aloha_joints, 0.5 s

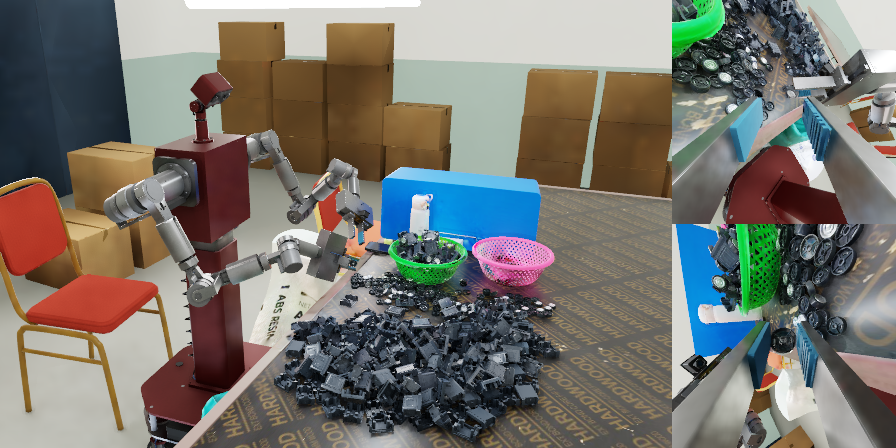R joints -63 91 65 -85 47 59 48, 489 45 90, 41 77 -48, -18 -45 -88, 23. L joints -111 -80 104 -114 -57 83 -13, 465 157 134, 33 -81 -49, -52 -59 62, 37. Camera 1034 -1616 863, -32 88 -34, 94 34 0
[-1.938, -1.404, 1.817, -1.997, -0.997, 1.441, -0.224, 0.49, -1.094, 1.589, 1.129, -1.481, 0.819, 1.032, 0.836, 0.31]

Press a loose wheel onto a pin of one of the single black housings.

[-1.899, -1.576, 1.827, -1.726, -1.086, 1.190, 0.152, 0.49, -1.060, 1.618, 1.396, -1.136, 1.258, 1.184, 0.913, 0.00]
